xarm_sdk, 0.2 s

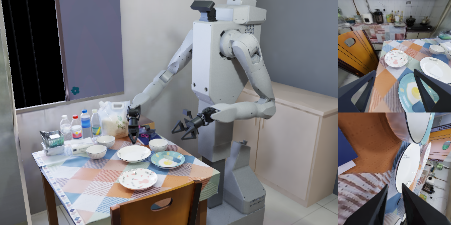R 523 -147 51, 31 68 -67, 29 60 75, 32. L 452 240 226, 94 -1 -35, -2 -100 -1, 89. Base. Camera 1303 1523 911, -50 -80 -34, -85 53 0
right.set_servo_cartesian([522.8, -147.2, 51.2, 131.8, -0.2, 154.9])
right.set_gripper_position(301)
left.set_servo_cartesian([451.9, 240.3, 226.0, -178.0, -69.5, -2.8])
left.set_gripper_position(844)
base.move(0.0, 0.0, 0.0)

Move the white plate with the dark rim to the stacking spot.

right.set_servo_cartesian([525.5, -131.6, 35.0, 131.8, -0.3, 155.2])
right.set_gripper_position(217)
base.move(-0.3, -0.2, 0.0)
